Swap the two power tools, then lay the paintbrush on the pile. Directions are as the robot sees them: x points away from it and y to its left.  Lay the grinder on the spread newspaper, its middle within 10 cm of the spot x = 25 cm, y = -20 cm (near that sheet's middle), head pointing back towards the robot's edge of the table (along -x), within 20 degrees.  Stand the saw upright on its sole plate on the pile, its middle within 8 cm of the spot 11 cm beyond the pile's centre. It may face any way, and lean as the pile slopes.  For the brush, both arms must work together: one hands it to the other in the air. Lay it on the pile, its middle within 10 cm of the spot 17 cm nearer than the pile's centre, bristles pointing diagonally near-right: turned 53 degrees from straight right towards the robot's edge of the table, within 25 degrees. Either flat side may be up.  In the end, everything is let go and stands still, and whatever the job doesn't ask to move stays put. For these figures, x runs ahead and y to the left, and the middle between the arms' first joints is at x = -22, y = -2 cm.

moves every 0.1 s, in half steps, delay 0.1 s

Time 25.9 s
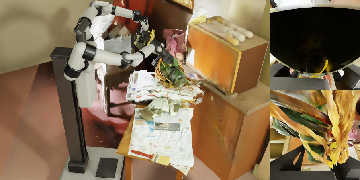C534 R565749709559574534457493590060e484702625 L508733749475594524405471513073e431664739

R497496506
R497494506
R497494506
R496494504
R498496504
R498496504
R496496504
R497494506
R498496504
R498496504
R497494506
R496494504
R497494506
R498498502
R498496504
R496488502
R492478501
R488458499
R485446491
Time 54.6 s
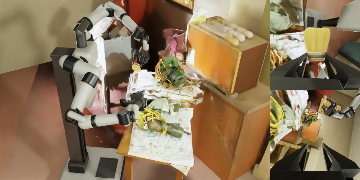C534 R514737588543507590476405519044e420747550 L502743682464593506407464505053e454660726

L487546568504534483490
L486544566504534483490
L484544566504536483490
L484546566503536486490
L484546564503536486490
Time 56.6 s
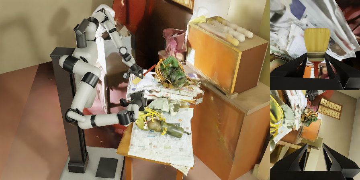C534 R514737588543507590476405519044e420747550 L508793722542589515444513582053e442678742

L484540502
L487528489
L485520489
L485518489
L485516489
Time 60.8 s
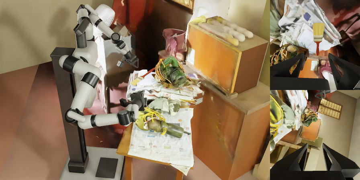C534 R514737588543507590476405519044e420747550 L499765719543589516444512582074e410670740

L483514490495500507500
L483514490494498505500
L483514492496498504500
L483516492497498506500
L483516490495498507500
L483516490495500507500
L481516492497498506500
L483514492497498506500
L483516492497498506500
L483516492496498504500
L481516492495498507500
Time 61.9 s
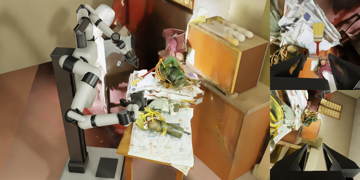C534 R514737588543507590476405519044e420747550 L499765719543589517444512582074e410670740

L481516490495500507500
L481516490497500506500
L483516492497498506500
L483516490495498507500
L481516490495500507500
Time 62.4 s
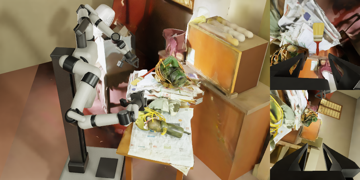C534 R514737588543507590476405519044e420747550 L499765719543589516444512582074e410670740

done
